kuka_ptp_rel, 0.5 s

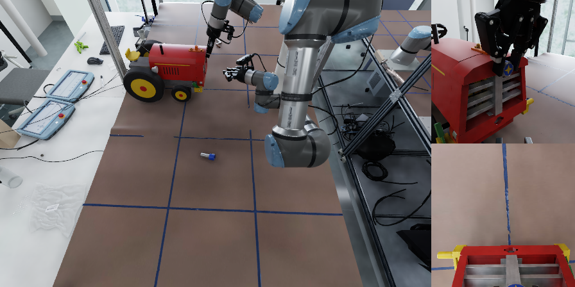R joints 29 -34 103 -114 95 -108, 458 -3 267, 25 -1 -97, 6 100 0, 38. L joints -7 -102 -106 -170 -54 -21, 351 98 226, 66 -67 -34, -71 -70 0, 26. Camera 375 1114 1009, 2 -56 -83, -100 -3 0

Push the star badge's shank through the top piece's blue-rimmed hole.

R: PTP_REL {A1 0.60, A2 1.15, A3 6.05, A4 -6.00, A5 0.82, A6 4.01}
R: GRIP(37.5)
L: PTP_REL {A1 -2.39, A2 6.91, A3 -4.07, A4 4.36, A5 -4.68, A6 -2.82}
L: GRIP(44.2)
